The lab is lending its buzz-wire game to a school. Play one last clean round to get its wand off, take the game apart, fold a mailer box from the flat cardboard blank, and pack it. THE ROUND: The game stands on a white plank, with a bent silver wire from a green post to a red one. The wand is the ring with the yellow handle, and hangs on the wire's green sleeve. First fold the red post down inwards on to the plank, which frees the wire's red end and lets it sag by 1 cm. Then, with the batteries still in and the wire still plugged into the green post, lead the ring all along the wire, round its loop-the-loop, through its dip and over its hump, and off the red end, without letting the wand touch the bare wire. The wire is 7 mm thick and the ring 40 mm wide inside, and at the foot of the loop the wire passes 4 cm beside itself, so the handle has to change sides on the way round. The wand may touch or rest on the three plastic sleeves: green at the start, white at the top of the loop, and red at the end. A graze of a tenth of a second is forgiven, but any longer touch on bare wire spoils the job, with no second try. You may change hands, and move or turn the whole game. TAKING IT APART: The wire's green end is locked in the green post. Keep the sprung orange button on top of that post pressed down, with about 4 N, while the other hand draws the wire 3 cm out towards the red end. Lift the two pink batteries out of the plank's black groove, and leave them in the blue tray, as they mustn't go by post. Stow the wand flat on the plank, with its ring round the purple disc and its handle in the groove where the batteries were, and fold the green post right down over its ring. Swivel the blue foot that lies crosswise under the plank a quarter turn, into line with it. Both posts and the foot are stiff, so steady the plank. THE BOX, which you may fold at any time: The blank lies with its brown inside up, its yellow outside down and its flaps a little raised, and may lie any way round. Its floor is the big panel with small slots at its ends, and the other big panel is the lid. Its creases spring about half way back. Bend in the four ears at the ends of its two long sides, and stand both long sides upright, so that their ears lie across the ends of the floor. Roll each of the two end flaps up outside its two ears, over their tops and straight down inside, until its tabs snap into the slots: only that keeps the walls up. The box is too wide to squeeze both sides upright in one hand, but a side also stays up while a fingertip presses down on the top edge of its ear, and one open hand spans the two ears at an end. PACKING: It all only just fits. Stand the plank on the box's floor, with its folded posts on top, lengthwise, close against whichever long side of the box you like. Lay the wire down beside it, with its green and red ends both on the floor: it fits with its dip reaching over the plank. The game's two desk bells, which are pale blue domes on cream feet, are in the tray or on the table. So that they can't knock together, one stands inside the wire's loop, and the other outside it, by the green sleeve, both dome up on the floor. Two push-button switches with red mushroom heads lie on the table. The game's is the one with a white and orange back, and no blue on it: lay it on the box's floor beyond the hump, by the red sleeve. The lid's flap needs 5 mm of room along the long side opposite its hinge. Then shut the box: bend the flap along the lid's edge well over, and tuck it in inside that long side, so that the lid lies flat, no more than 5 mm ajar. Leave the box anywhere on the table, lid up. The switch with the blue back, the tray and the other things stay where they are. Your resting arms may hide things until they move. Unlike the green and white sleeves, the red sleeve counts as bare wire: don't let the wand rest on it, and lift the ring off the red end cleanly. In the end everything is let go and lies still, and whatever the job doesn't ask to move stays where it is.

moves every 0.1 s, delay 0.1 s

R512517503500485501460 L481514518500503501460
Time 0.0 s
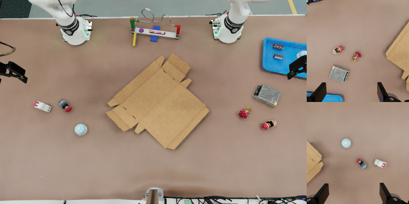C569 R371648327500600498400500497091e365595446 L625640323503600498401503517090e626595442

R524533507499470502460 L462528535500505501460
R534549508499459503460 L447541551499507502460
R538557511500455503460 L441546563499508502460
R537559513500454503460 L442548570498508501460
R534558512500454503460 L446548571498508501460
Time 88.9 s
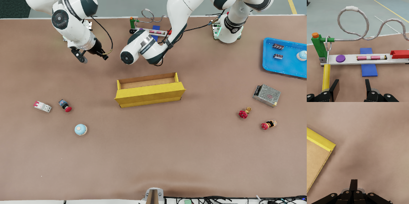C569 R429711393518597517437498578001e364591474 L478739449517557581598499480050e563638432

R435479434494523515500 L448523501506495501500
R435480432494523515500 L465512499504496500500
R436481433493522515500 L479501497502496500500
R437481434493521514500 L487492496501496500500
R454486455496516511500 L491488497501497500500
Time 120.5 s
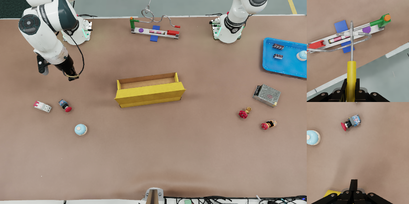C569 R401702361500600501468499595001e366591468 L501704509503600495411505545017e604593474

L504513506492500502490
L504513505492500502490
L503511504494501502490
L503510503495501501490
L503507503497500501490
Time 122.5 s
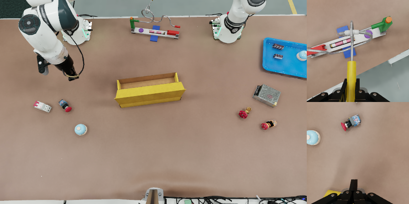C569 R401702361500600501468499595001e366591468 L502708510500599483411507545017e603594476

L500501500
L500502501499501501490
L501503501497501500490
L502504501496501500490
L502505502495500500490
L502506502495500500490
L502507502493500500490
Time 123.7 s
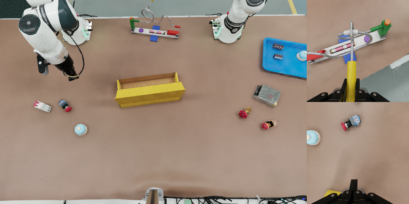C569 R401702361500600501468499595001e366591468 L502712511495596471412509546017e601595477

L501507501491500500490
L501507501491500500490
L501507502491499501490
L500506501491499501490
L499506501491499501490
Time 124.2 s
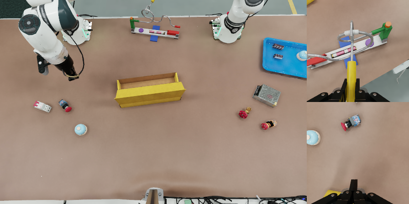C569 R401702361500600501468499595001e366591468 L503715510491592461412511546017e598596479

L499506501491499500490
L499506501491499500490
L498506501491499500490
L497506501491500501490
L497506501491500501490
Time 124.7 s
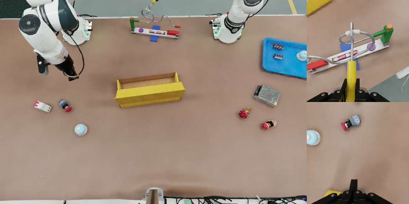C569 R401702361500600501468499595001e366591468 L503718510488587452412513546017e595597481

L498506501491500501490
L498506501492499501490
L498505500492499501490
L497505499491499501490
L497505499491500500490
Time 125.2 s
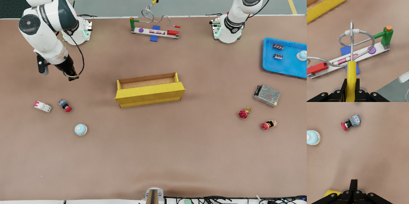C569 R401702361500600501468499595001e366591468 L504720509484582444413515547017e592599483

L497505499491500500490
L497506499491500501490
L497506499491499501490
L497506498491499501490
L497506498491500501490
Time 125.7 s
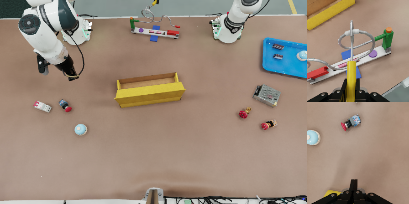C569 R401702361500600501468499595001e366591468 L504722509482576438413518547017e589601485

L497506497491500502490
L497506496490500502490
L498506496490499503490
L498506496490499503490
L497507496490500503490
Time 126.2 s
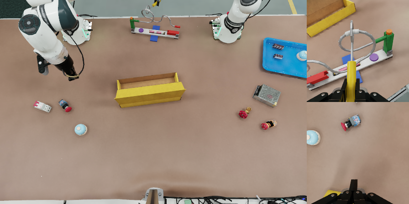C569 R401702361500600501468499595001e366591468 L504725507477568430414519547017e586603488

L497507496489500504490
L497507495489500504490
L497507495489500504490
L497507495489500504490
L496506495489500503490
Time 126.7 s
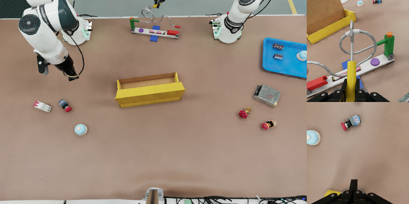C569 R401702361500600501468499595001e366591468 L504728505471558424414520547017e583606491

L496505495490500503490
L496504495490501502490
L497503496492501501490
L498501497493501499490
L499500498496499499490
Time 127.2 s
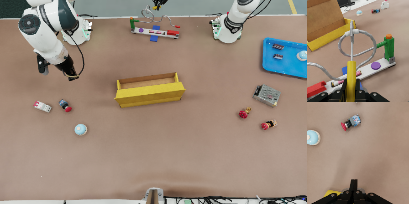C569 R401702361500600501468499595001e366591468 L504730504468551420415522548017e580609494

L499499498
L499498498
L499498498
L499498499
L499498499
L499498499
hold
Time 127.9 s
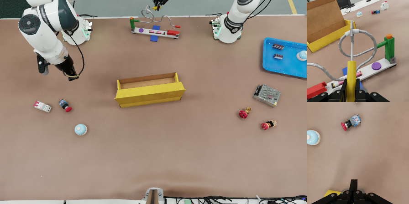C569 R401702361500600501468499595001e366591468 L504730503468549419415523547017e580610495

hold
hold
hold
hold
hold
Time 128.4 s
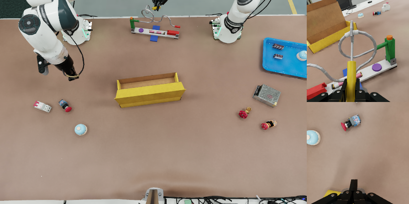C569 R401702361500600501468499595001e366591468 L503730503469548418415523546017e579611495

L502499500
L501499500
hold
hold
hold
L501499499
L501499499
L501499499
L501499499
L502499499
L502499499
L502499499
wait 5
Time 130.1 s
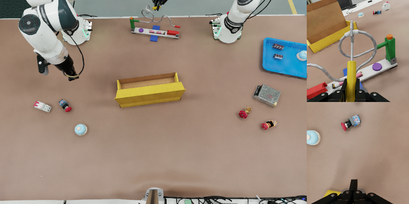C569 R401702361500600501468499595001e366591468 L504730503469548418415524546017e579611495

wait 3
L501501499500501499490
L501501498500501498490
L502501496499502496490
L502501496498502496490
L504500496498502494490
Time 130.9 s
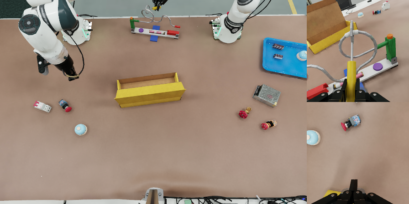C569 R401702361500600501468499595001e366591468 L504730503470548418416527547017e579610495

L506499497499503492490
L506497498498504490490
L505495498498505488490
L504494498497506487490
L503494497496506486490
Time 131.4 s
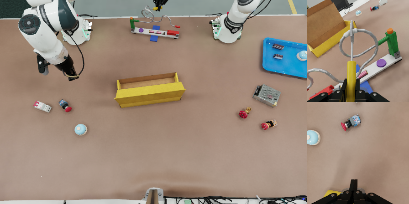C569 R401702361500600501468499595001e366591468 L506729502472550418423539550017e580610494

L501496497495507487490
L500497497494507488490
L500499497494507489490
L499499497493508489490
L499498496493508489490
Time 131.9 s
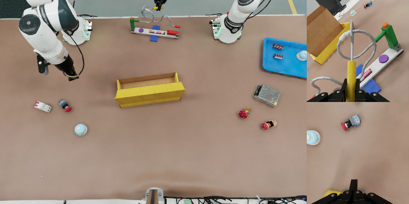C569 R401702361500600501468499595001e366591468 L507728500473549417434553553017e580609493

L498498496493508490490
L498497495493507490490
L498496495493507490490
L498495495493507490490
L498495495493507489490
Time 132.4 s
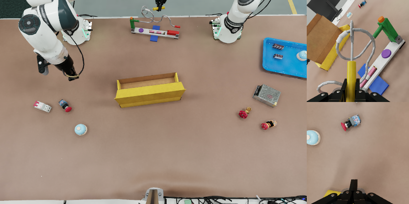C569 R401702361500600501468499595001e366591468 L508727499474547416447566553017e580609493

L498494495493507489490
L497494496494507489490
L497494496494508489490
L497494496494508489490
L497493495493508489490
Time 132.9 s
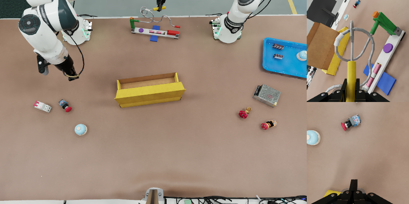C569 R401702361500600501468499595001e366591468 L509725497475545414464578551017e580609493

L496493495493508490490
L495493496493508490490
L494493496493508490490
L494492496493508490490
L493492496493508490490
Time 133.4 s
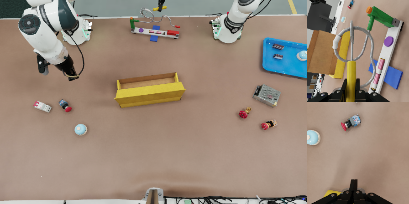C569 R401702361500600501468499595001e366591468 L510724495476543413481586547017e581608493

L492491496494508490490
L492491496494509489490
L491491496493509489490
L492491496493509490490
L491491497493509490490
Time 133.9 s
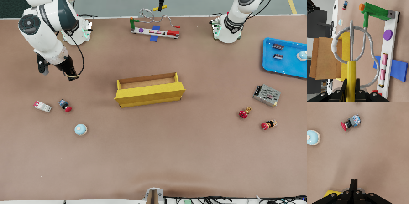C569 R401702361500600501468499595001e366591468 L510722494477541412499590543017e581608492

L491492497493509490490
L490491497493509490490
L489491497493510490490
L488491497493510490490
L488491497493510490490
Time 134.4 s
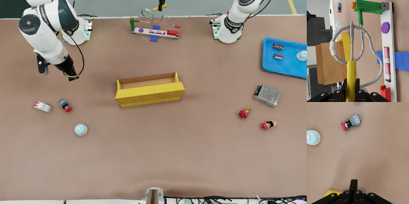C569 R401702361500600501468499595001e366591468 L510720493477539411516592536017e581608492

L488491497492510491490
L488491497492510491490
L488492497492510490490
L488492498493510490490
L488492498493510490490
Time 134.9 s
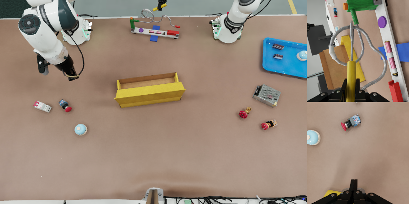C569 R401702361500600501468499595001e366591468 L509718491476537410534590528017e581608492

L488492498493509490490
L488491498493509490490
L487492498493510490490
L487492499493510490490
L487492499492510490490
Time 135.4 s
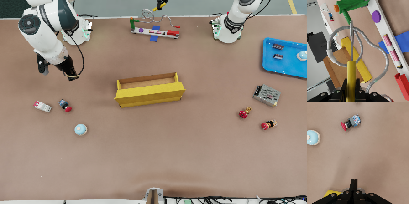C569 R401702361500600501468499595001e366591468 L508716490475536410550585520017e582607491

L488492499492510490490
L488492499492510490490
L489492500493510490490
L489492500493509490490
L489492500493509490490e497501496
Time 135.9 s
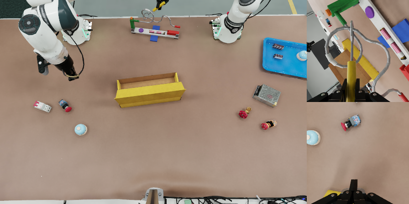C569 R401702361500600501468499595001e366591468 L507715490474533409564576510017e582607491

L489491499492509490490
L489492499492510490490
L490493500492510490490
L491494500493509490490
L491493501493509490490
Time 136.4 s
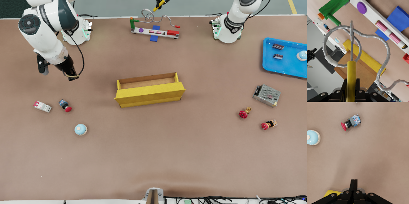C569 R401702361500600501468499595001e366591468 L507713489473531409576565500017e581607490

L491493501493509491490
L491493500493509491490
L492494500493509491490
L493494500493509490490
L492496501494508491490
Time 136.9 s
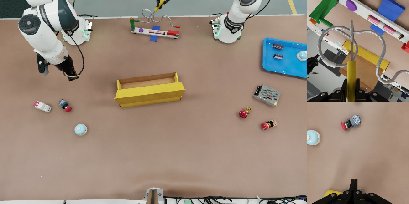C569 R401702361500600501468499595001e366591468 L508712489472530409584554492017e582607490

L492497502494508492490
L491498502495507494490
L490498502496506496490
L490499502497505498490
L489499502498504500490
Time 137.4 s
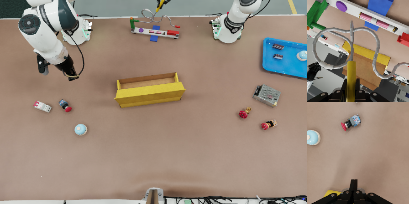C569 R401702361500600501468499595001e366591468 L509712489472530409589543486017e582607490

L489499502499504501490
L489499503499504502490
L489499503499504502490
L491500503499503501490
L494501502
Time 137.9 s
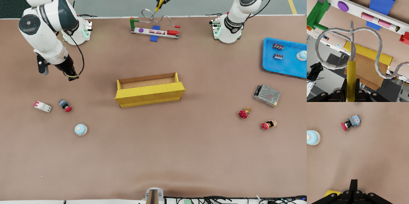C569 R401702361500600501468499595001e366591468 L507711490469528409588544484017e582607490

L496503501
L498503501
L499504501
L499504501
L499503501
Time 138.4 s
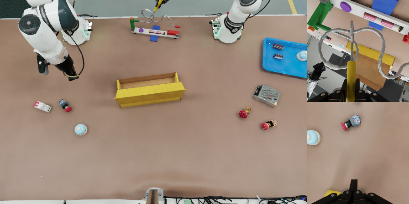C569 R401702361500600501468499595001e366591468 L506711490468528409588544483017e582607490

L499502501
hold
hold
hold
hold
hold
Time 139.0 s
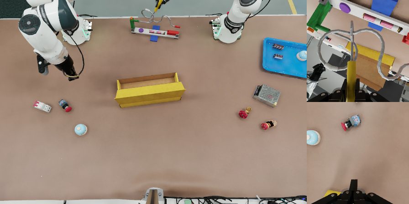C569 R401702361500600501468499595001e366591468 L506712490469528409588543483017e581607490

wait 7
L501499499500501499490
L501499499499502498490
L501500499498502497490
L501501499497503495490
L501502499496504492490
L501502499495505491490
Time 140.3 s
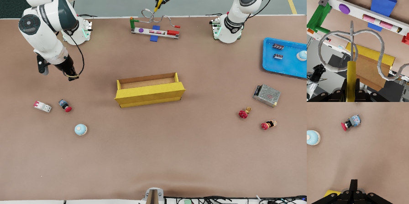C569 R401702361500600501468499595001e366591468 L506712490469528409590540482017e581608490

L500502499494506489490
L500502499494506488490
L499502500494506487490
L499501500494506487490
L498501500493506487490
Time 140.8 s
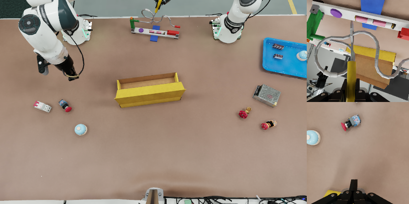C569 R401702361500600501468499595001e366591468 L506714491468528410593527475017e580608491

L497501501493506487490
L497501501493506487490
L496500502493506487490
L496499502493506487490
L495499503493506487490
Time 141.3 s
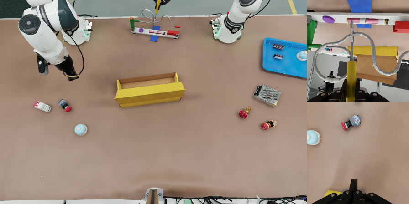C569 R401702361500600501468499595001e366591468 L505715491466527410594510467017e579609491

L495498503493506487490
L494499503493506486490
L494499504493506486490
L494499504493506486490
L494499504493506487490
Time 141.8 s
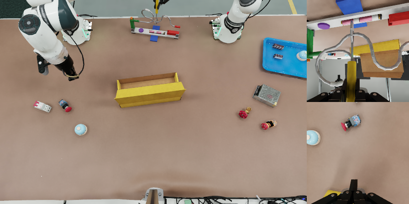C569 R401702361500600501468499595001e366591468 L503715493464527411592492461017e578610491

L494499504493506487490
L494499504493506487490
L493499505493506486490
L493500505493506486490
L493500505493506486490
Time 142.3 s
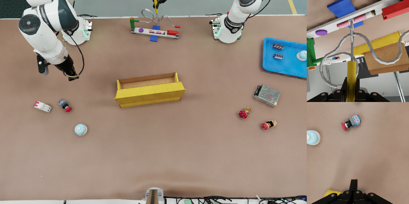C569 R401702361500600501468499595001e366591468 L501716494462527412586475455017e577611492

L494500505493506486490
L494501505492506486490
L494501506492506486490
L494501506492506487490
L494500506492506487490
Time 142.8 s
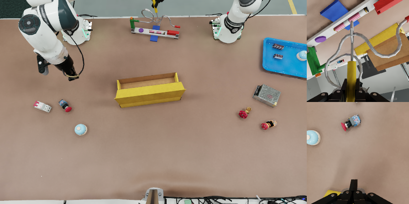C569 R401702361500600501468499595001e366591468 L499717496460527412577458452017e576612492

L495500506492506487490
L495499507492506486490
L495499507492506486490
L496499507491507486490
L496499507491507486490
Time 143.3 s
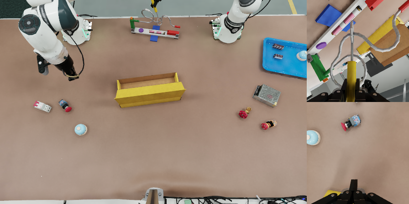C569 R401702361500600501468499595001e366591468 L498718499458527413566443451017e575613492

L497498506491507486490
L497497506491507487490
L498493506491507488490
L499490505491507488490
L501489504491506489490
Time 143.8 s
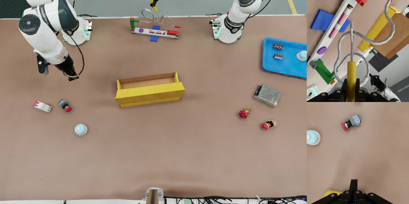C569 R401702361500600501468499595001e366591468 L497718501456527414551430451017e575613493

L502487502492505489490
L504485500493504491490
L505483498495502493490
L506479495497501498490
L507477493499499501490
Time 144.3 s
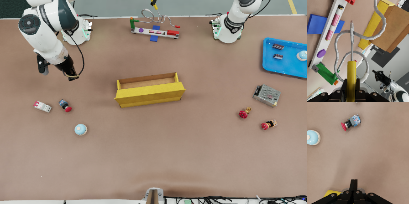C569 R401702361500600501468499595001e366591468 L497717502455526415543423453017e575613493

L509475491500498504490
L512475490500498505490
L515475489501497507490
L518477488502496508490
L520478487503496509490
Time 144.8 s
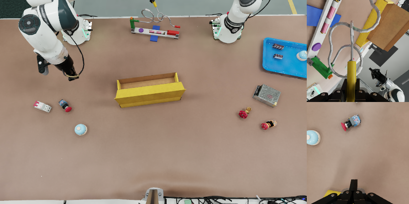C569 R401702361500600501468499595001e366591468 L496710501454524415548426453017e578610492

L521479486503495509490
L522480485503495510490
L523481485503495510490
L523482486504495510490
L523483486504495510490
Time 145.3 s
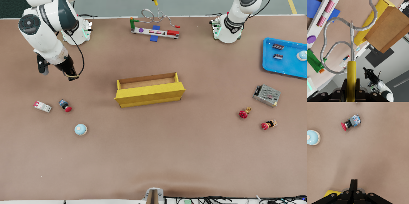C569 R401702361500600501468499595001e366591468 L499705499454522414558435452017e582607491

L523483486504495510490
L524483485504494510490
L524484485504494511490
L524484486504494511490
L524485486504495511490
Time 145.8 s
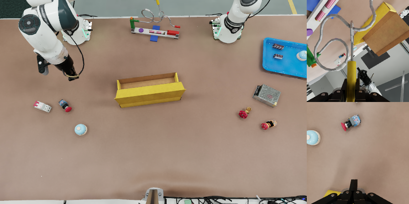C569 R401702361500600501468499595001e366591468 L502702497455521413568445452017e585604490

L525485486504495511490
L526485486504495511490
L526486486504495511490
L522488488503496508490
L522489488502496507490
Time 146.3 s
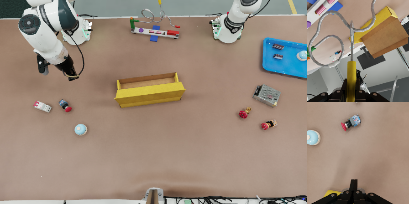C569 R401702361500600501468499595001e366591468 L506699495456520413576457452017e588602489

L522490488503495507490
L520491489502496506490
L519492490502496505490
L518492490502496505490
L516494491502497504490
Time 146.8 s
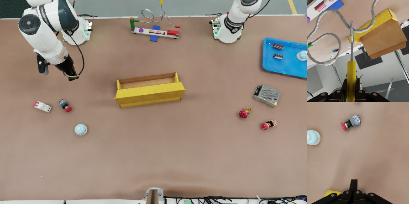C569 R401702361500600501468499595001e366591468 L508698494456519412580463452017e590601489

L513496493501498502490
L513496493
L512496494
L512496494
L512496494
L512496494
L512496494
L511495494
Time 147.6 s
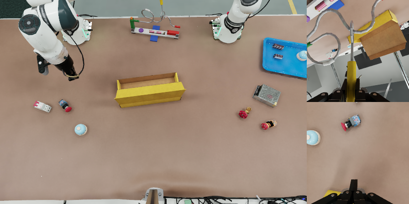C569 R401702361500600501468499595001e366591468 L509699493457519412581465453017e591601489

L508495496
L505495498
L502498501
L500501502
L499503502
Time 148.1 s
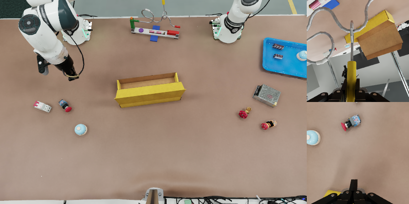C569 R401702361500600501468499595001e366591468 L512696491458518411582466454017e593600488

L499504502
L498503501
L498502500
L499502500
L499502500
L499502500
L499502500
L499502500
L499502500
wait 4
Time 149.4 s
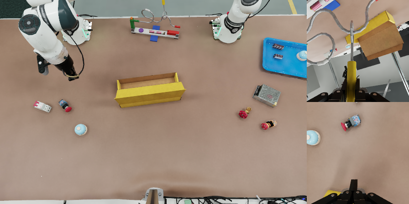C569 R401702361500600501468499595001e366591468 L511697492457519412581465453017e593600488

hold
L499499501
L498499501
L498499501
L501496500500499502490
L504494498499499503490
L506493497500498505490
